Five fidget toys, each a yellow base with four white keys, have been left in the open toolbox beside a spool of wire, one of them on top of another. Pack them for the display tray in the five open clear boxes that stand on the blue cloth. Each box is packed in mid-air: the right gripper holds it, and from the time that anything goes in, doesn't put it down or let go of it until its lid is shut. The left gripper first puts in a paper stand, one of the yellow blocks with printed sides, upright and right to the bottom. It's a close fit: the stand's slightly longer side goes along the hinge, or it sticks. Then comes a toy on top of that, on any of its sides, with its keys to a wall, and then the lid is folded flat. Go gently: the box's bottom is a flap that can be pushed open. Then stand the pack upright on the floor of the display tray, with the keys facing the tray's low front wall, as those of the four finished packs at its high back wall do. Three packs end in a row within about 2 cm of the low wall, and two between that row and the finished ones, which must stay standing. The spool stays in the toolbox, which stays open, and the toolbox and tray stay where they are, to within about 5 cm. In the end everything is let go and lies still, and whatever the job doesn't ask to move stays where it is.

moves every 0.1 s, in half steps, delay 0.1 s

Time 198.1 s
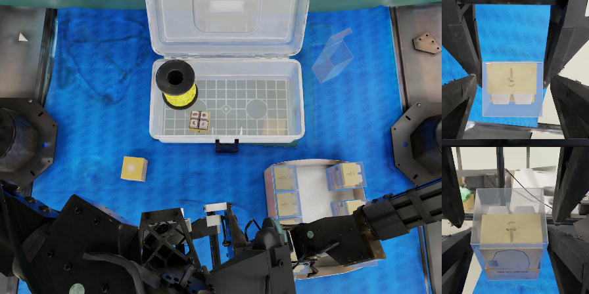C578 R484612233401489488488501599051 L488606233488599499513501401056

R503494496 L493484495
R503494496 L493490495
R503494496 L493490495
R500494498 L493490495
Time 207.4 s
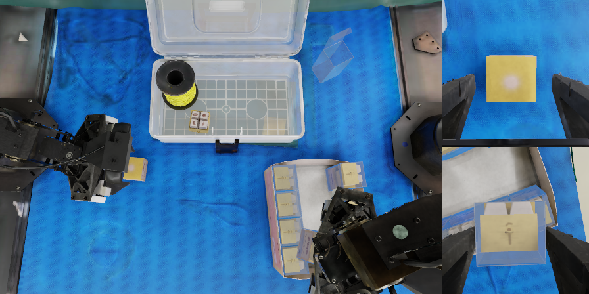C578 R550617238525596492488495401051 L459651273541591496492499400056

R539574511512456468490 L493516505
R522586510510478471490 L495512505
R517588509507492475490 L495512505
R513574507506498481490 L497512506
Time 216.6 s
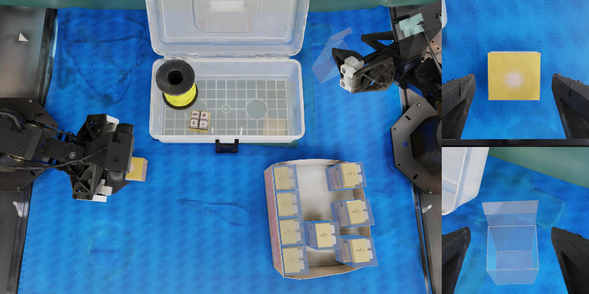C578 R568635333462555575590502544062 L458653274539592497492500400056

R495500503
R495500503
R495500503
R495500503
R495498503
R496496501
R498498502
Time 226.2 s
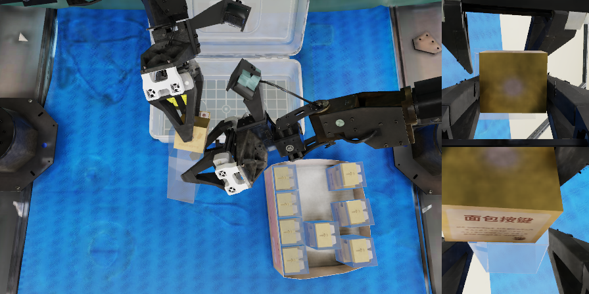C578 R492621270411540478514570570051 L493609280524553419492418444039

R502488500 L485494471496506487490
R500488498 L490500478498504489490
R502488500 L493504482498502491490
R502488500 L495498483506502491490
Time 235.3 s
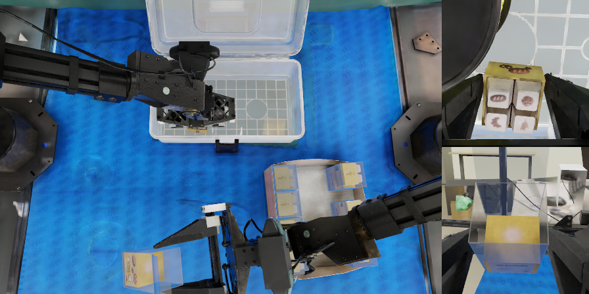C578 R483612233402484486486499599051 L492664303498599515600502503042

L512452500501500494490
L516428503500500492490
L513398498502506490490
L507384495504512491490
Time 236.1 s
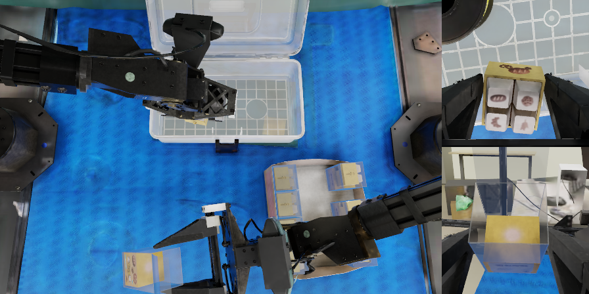C578 R483612233402484486486499599051 L493635299513597522597492479042

L507374410522566472490
L510380404520566471490
L513386397520564471490
L521388390520564469490
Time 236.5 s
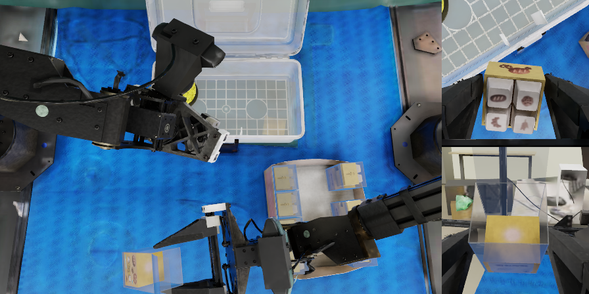C578 R483612233402484486486499599051 L495616282536590523579484441042

L526394383520562469490
L527398377520562471490
L529412369523562474490
L528424363525562476490
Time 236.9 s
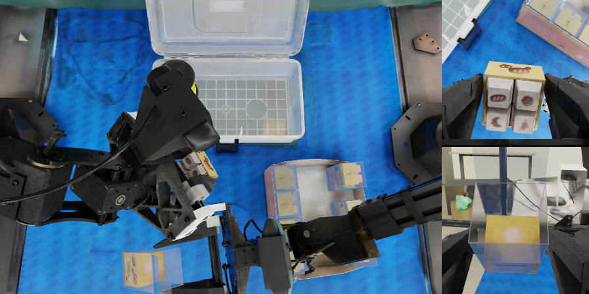C578 R483612233402484486486499599051 L499600261557581517549483414042

L525454366526556482490
L524476372527552487490
L513492401520538492490
L501502429513524494490
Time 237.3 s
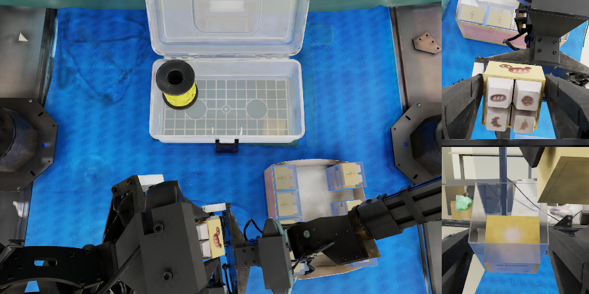C578 R483612233402484486486499599051 L502595240566575509519495402042

L495504460507512495490
L494502478503506494490
L496502491
L495502495
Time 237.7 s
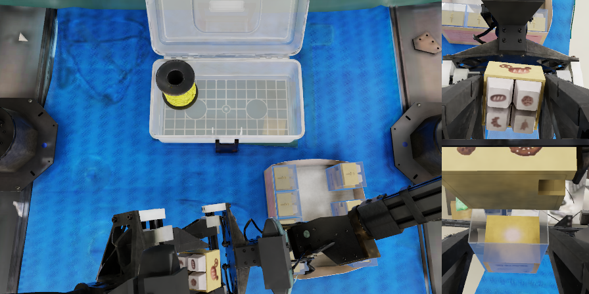C578 R483612233402484486486499599051 L501597235567573508514498401042

L496498497
L498494498
L498492498
L498492498
L498492498
L498492498
L498492498
L498492498
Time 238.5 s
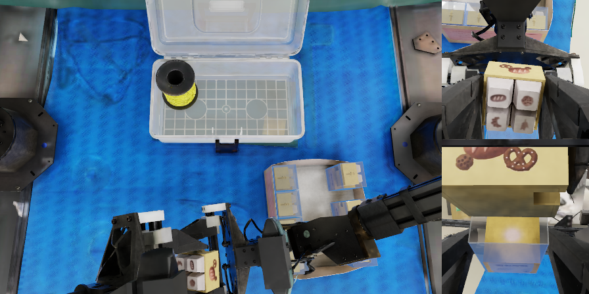C578 R483612233402484486486499599051 L500597234568573508514499401042

L498494500
L498494502
L498496500
L500496500
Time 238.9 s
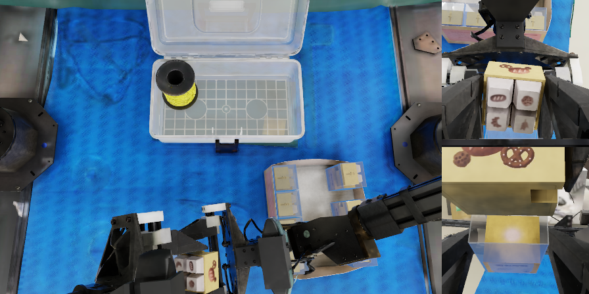C578 R483612233402484486486499599051 L500597234568573508513498401042

L500494500
L500494500
L500494500
L500494500
L500494500
L500496500
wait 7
L496506499498498502490
L494510499498494502490
L490516498495492503490
L488520500497490504490
L484522499497490504490
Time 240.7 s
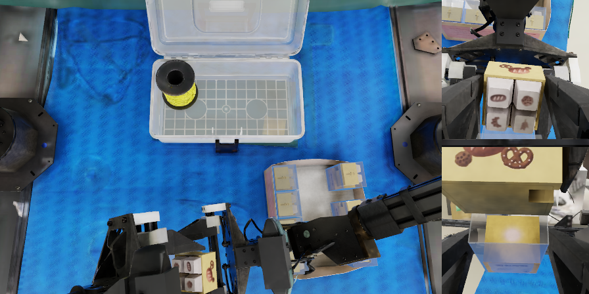C578 R483612233402484486486499599051 L499598234567573509518495402042

L482522501499492504490
L482524501
L480522498
L486526499
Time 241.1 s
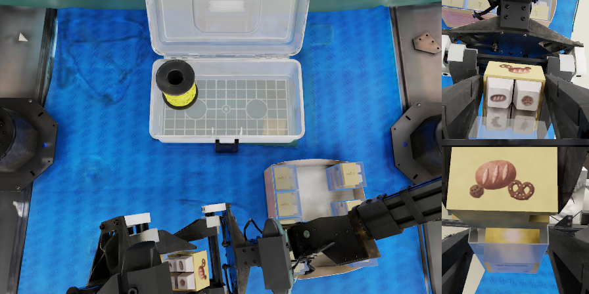C578 R484612233402484486486498599051 L496601234566574510521495402042

L492528499
L492526499502500498490
L486522499
L488514498
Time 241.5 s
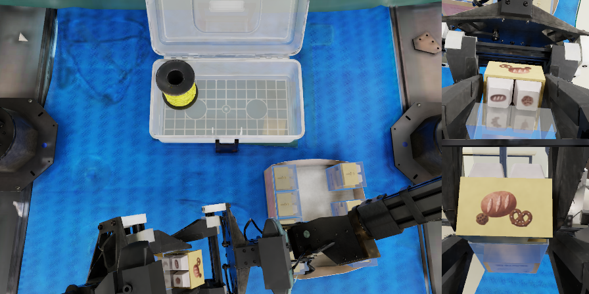C578 R484612233402484486486498599051 L495605234567573511521495402042

L492508499
L496506499
L496506497
L496506499
L496506499
L496506499
L496504499
L498506498
L498504500
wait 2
L498504498
L500504500
hold
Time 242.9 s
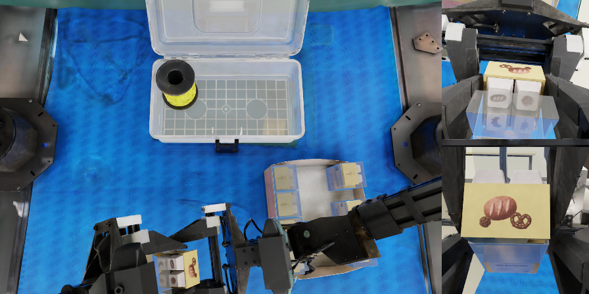C578 R484612233402484486486498599051 L494606234567574511521495402042

L496504499
L494508499
L492508499
L494506499
L496504497500500500515
L498502498500500500515
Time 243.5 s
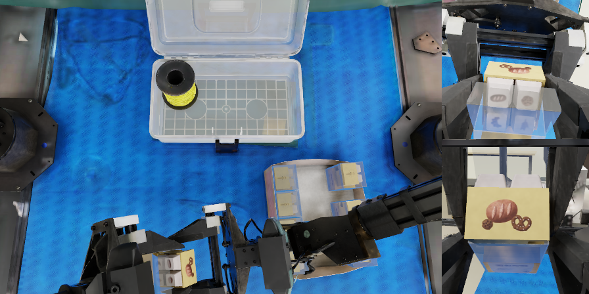C578 R484612233402484486486499599051 L492606234567574511521495402045

L498504500500500500511
L502502500
hold
hold
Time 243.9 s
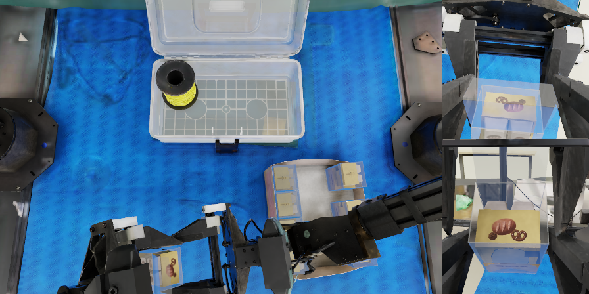C578 R484612233402484486486499599051 L492606233567574511521495402056

hold
L496492501500506510500
L490486500500510520500
L474466499501512527500
L460452496501512529500
L444446494499508518500
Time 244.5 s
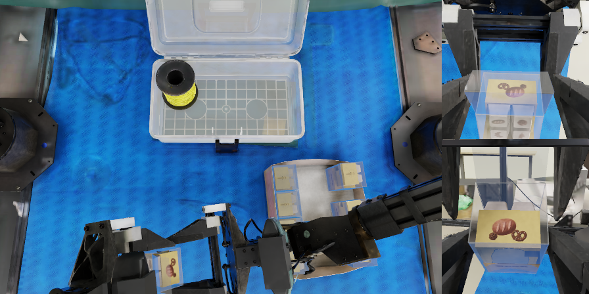C578 R484612233402484486486498599051 L487603233556583508514501401056

L438444492497504507500
L441452489498502502492
L447462488498502500492
L477480494498500502484
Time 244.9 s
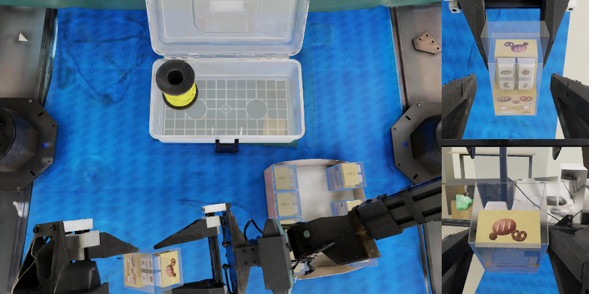C578 R484612233402484486486498599051 L478596232553585507512500401051

L502496498499500504484
L534512504500500512484
L558520507498500520490
L569526511498498534495
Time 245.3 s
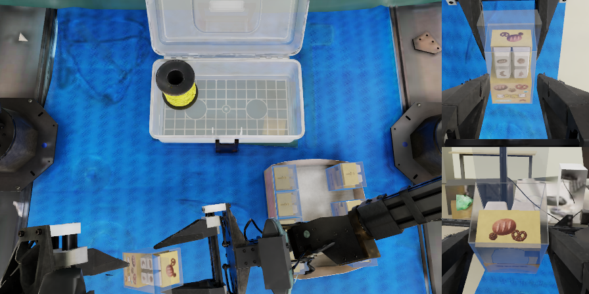C578 R484612233402484486486498599051 L479596231548587505511500401028

L569522511494498542500
L555526508492498553500
L542534504490498563500
L526538505491498568500
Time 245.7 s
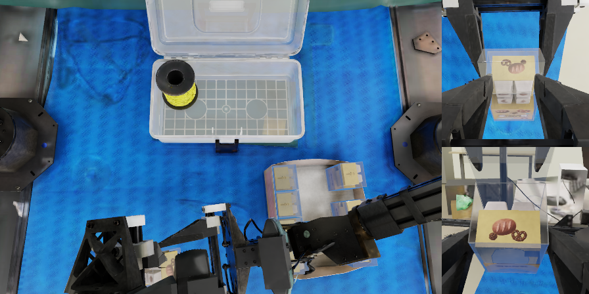C578 R484612233402484486486498599051 L489600233520598503512501401028

L514542503491500570500
L500536500492500555500
L492532500493500539500
L488524498494502523500
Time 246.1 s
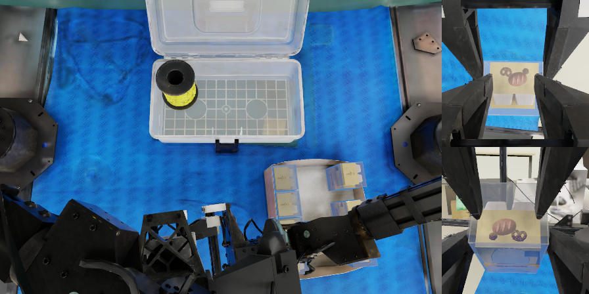C578 R484612233402484486486498599051 L489606233486599500513502401027

L488520498495502513500
L493512497496502509500
R501496496 L495504495499502508500
R501494496 L494488497499502508529
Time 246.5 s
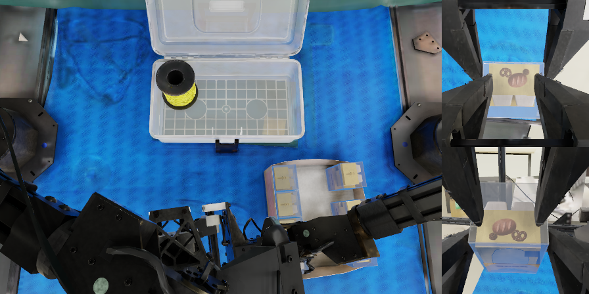C578 R483613233402485487487499599051 L489607234483599498514501401027

R501494496 L495474495499504506529
R501494496 L495476495497504504518
R500496498 L497484495
L499494494
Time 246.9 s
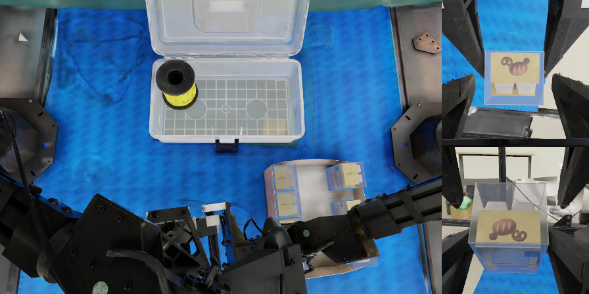C578 R483612233402484486487498599051 L488604233481598498513501401056

L499496496
L499500496
L499498496
L499498496
L499498496
L499498496
L499498496
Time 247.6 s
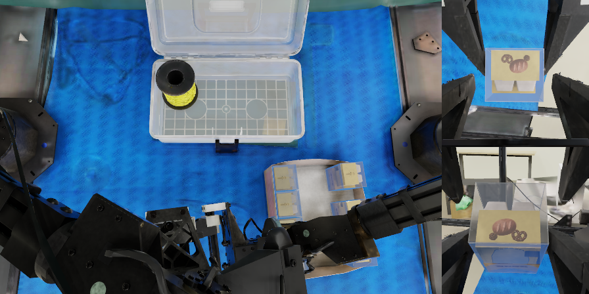C578 R483612233402484486486498599051 L488603233481598498513500401056

hold
hold
hold
hold
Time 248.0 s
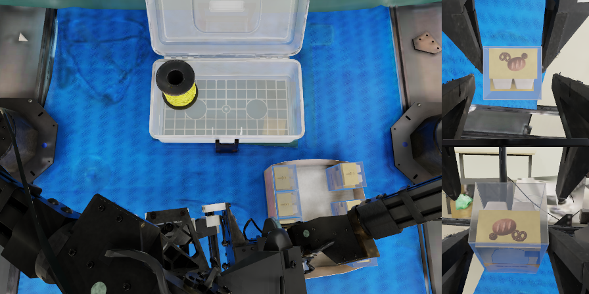C578 R483612233402484486486498599051 L488603233480598497512500401056

R504498501 L492494500
R508498501 L481484503
R532498502 L457474514
R554502504 L433460522
R566506504508502491490 L415464543
R571512501516502483490 L407476564
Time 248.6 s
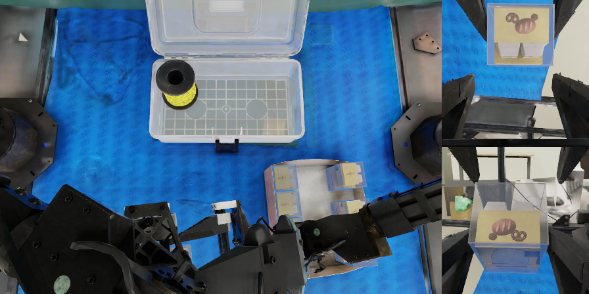C578 R490611234402485487487498599051 L479600236479598498512500401056

R553524500531500465490 L408494590
R530534502542498451490 L412504612
R514550501544488441490 L415512624
R509560496541478436490 L415518626
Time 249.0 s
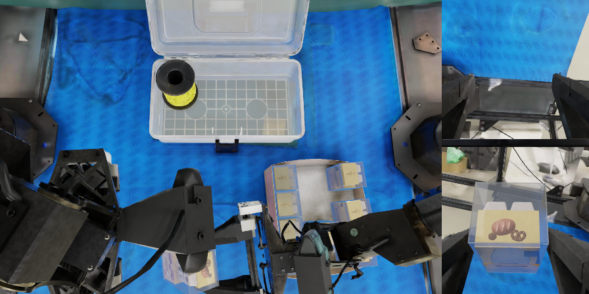C578 R497613233401508485484482597051 L465599250480598497510499401056

R501566496534466439490 L415520624
R498570502527458442490 L418522623
R498574500523450445490 L432520601
R498578498520444447490 L446520579504496503500
